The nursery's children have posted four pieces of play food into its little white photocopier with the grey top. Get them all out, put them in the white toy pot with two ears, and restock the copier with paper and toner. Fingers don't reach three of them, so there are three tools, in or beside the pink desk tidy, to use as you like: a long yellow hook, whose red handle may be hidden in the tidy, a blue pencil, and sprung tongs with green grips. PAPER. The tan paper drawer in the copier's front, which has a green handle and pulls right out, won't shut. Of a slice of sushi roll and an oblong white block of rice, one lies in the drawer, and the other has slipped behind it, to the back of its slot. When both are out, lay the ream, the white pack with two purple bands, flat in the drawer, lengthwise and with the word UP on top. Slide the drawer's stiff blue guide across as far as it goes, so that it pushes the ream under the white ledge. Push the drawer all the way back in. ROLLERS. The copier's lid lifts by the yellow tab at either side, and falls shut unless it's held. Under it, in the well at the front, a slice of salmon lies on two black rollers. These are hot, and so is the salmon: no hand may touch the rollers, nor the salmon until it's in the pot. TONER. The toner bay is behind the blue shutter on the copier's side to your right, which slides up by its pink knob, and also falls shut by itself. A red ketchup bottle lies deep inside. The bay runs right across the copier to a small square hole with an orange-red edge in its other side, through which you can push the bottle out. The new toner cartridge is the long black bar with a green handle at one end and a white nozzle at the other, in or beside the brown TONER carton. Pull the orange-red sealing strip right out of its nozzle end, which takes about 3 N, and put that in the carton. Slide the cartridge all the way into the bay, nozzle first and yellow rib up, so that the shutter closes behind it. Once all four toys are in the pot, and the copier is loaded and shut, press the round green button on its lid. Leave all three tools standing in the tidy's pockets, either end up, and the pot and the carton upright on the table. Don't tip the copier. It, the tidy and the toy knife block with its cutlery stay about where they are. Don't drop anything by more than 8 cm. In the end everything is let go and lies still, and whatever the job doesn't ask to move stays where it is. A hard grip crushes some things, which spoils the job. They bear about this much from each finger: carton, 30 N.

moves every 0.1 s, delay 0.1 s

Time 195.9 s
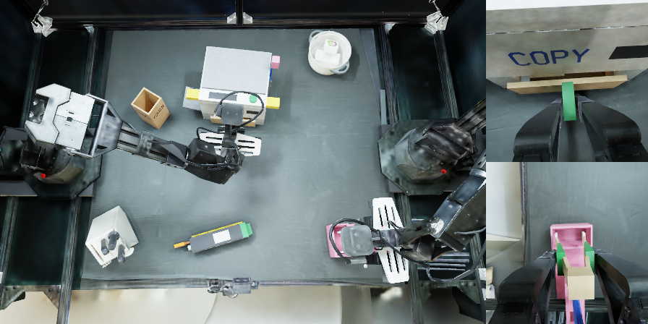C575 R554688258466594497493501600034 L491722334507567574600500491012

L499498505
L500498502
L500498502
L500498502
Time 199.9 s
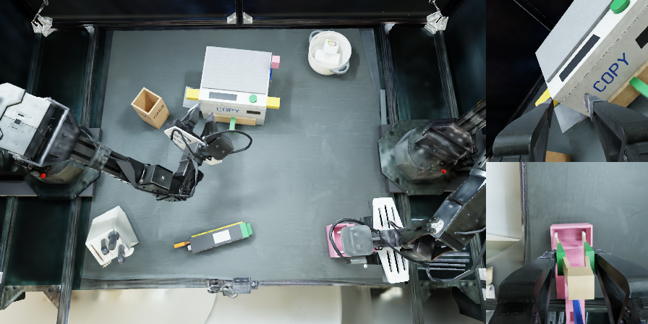C575 R554688258466594497493501600034 L474697337526522594563570466033

L486501496513514514500
L486503496513514515500
L486504497514514515500
L486505497514514514500
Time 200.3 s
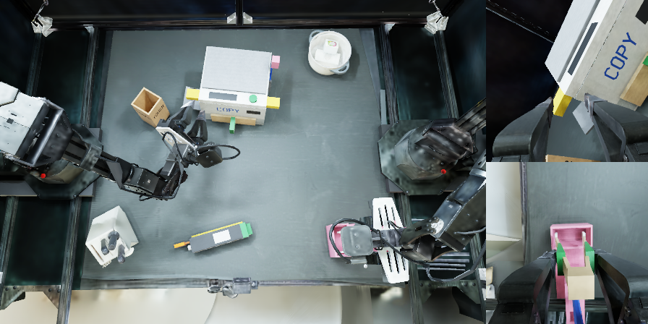C575 R554688258466594497493501600034 L470696338538512592545584470033

L486505497514514514500
L486506497514514515500
L485506498514514515500
L486506497513513514500
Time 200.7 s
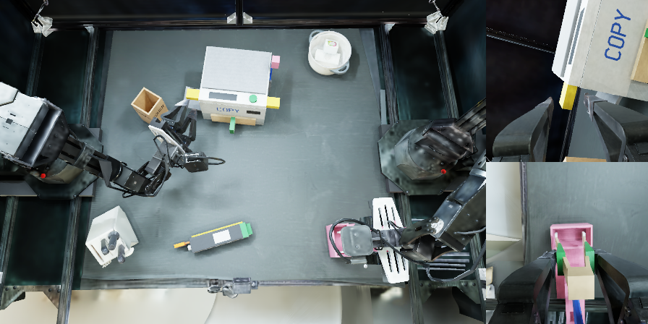C575 R554688258466594497493501600034 L466697340551505586525595480033

L487506498511511512500
L488505499510508510500
L488505499509508510500
L488506501509507510500
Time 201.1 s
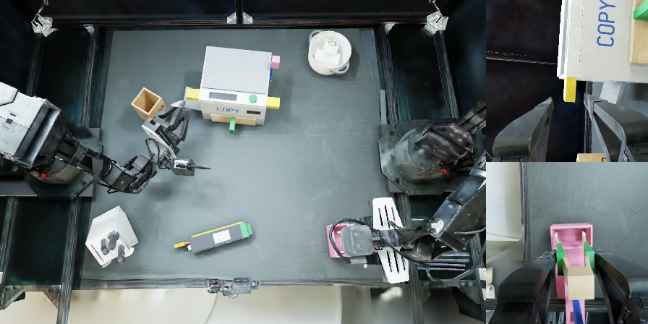C575 R554688258466594496493501600034 L463697339561501579511599490033

L487507502509507510500
L489506502507505508500
L491507501505502506500
L494507500503500505500
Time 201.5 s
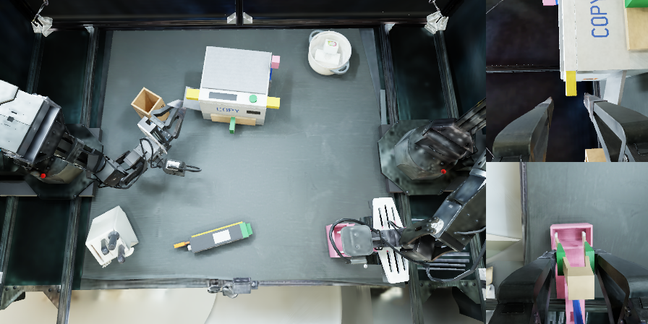C575 R554688258466594496493501600034 L461697340567500574503600497033

L494507500502499504500
L493507500501499503500
L494507500501499503500
L495505499
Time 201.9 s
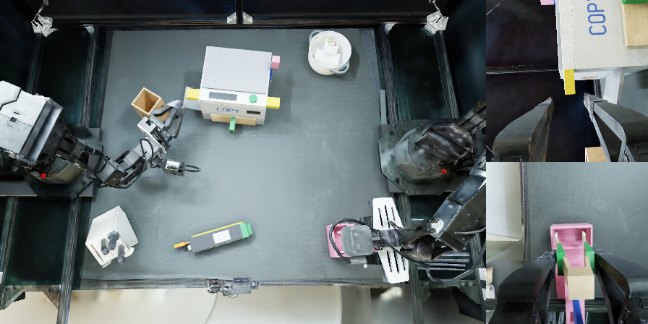C575 R554688258466594496493501600034 L460697340567500574501600499033

L497503499
L499501498
L500501498
hold
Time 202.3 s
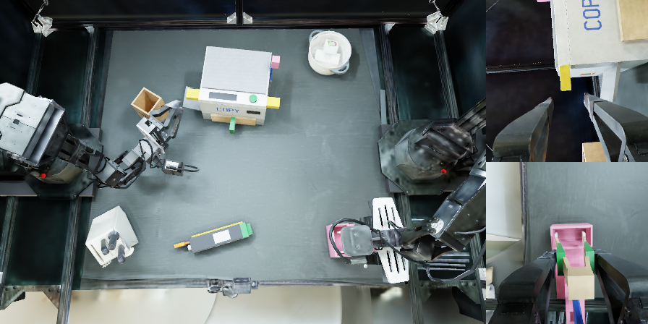C575 R554688258466594496493501600034 L459698340567501575500600499033

hold
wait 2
L506499506
L512498512
L513499516
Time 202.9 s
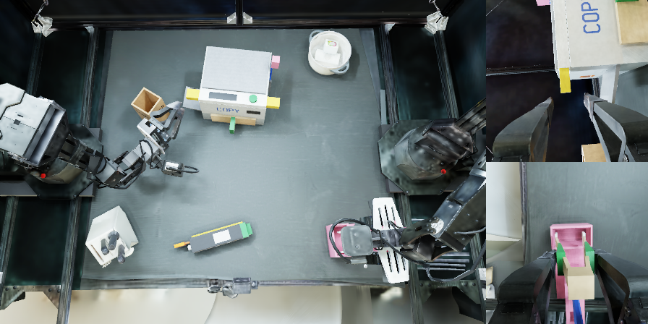C575 R554688258466594497493501600034 L460699340568501573499600499033

L513498516
L513498512
L512499511
L512498512
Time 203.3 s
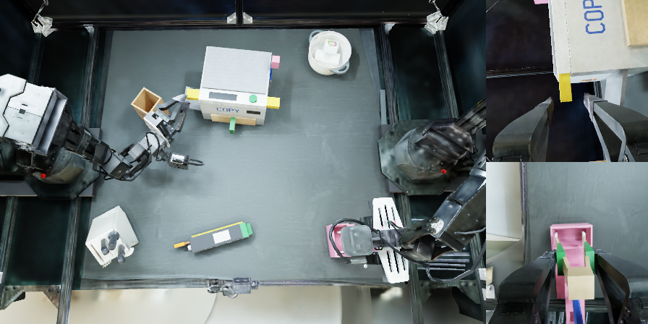C575 R554688258466594497493501600034 L463699345568501574499600499033

L512498512
L509499509
L505498506
L504498503500499499489
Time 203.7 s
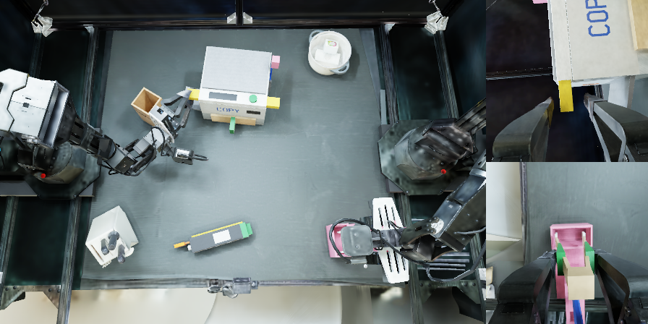C575 R554688258466594497493501600034 L466699347568501574499600499033

L504498503500499499489
L503498504500499499493
L503498503
L502499503
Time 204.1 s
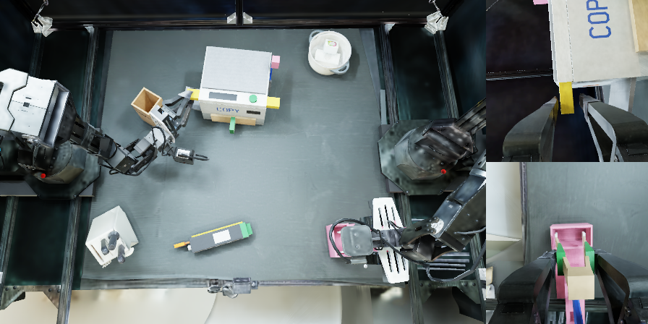C575 R554688258466594497493501600034 L466699348567501574499600499022

L502499501
L501493501493500500500
L501486503486500501500
L500479504482500501500
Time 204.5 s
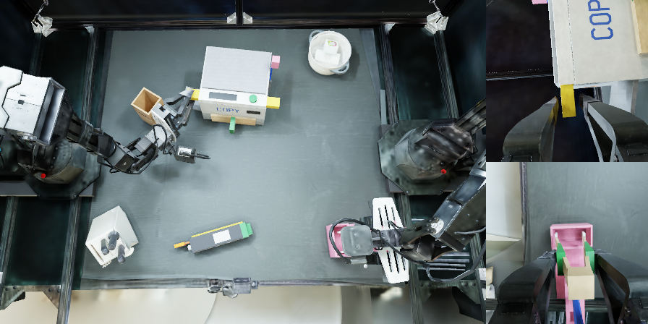C575 R554688258466594497493501600034 L467698348567505574498600495022

L499478505481500502500
L498480506481500502500
L499480507480500502500
L502479508480499501500
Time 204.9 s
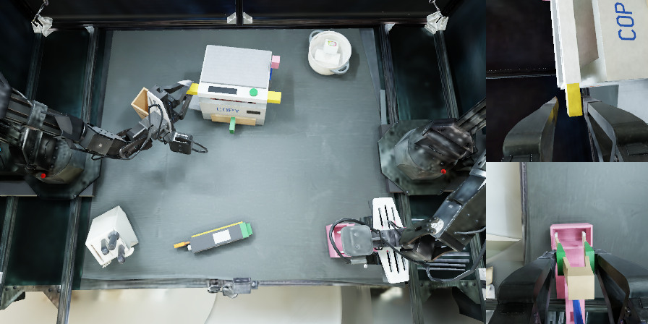C575 R554688258466594497493501600034 L467691350567524571495596473022

L503478509480499500500
L504479510480499500500
L504478512480499500500
L505479512480499500500
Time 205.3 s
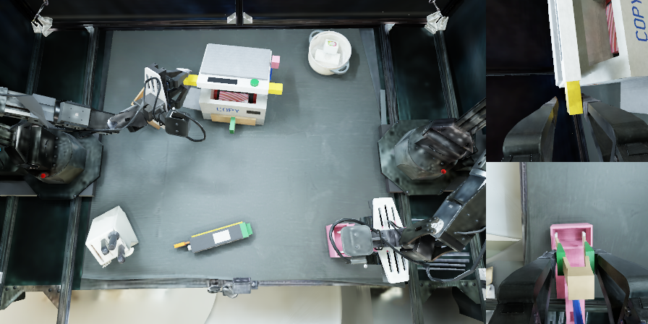C575 R554688258466594497493501600034 L467685352565542564491587452022

L505478513479499499500
L506479513480499498500
L506479513480498497500
L507480513480498497500
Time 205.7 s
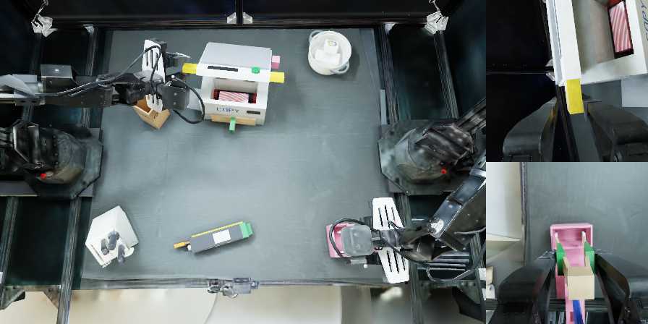C575 R554688258466594497493501600034 L467680357563557553488574434022

L508480513479498497500
L508481515479498497500
L509482516478497497500
L510482517478497497500
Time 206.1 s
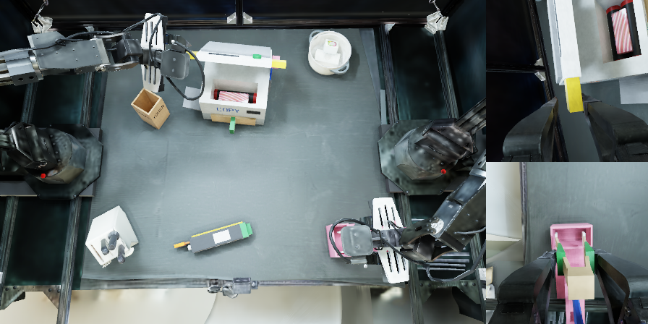C575 R554688258466594496493501600034 L467676362561569540487558420022

L510482519479498498500
L509483520480498498500
L509485521481499499500
L509486520483499499500
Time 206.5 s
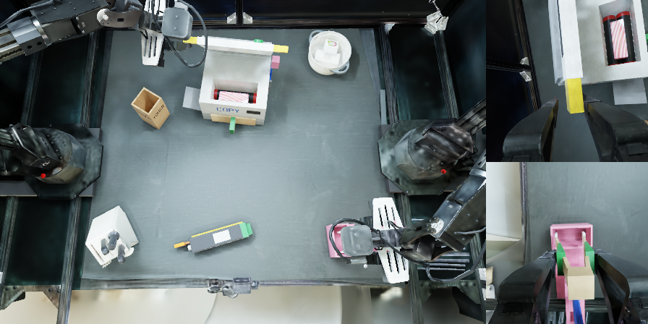C575 R554688258466594496493501600034 L468672368559577522488535407022

L508487518486499499500
L508488516489499498500
L507490511493500498500
L506491509495500498500
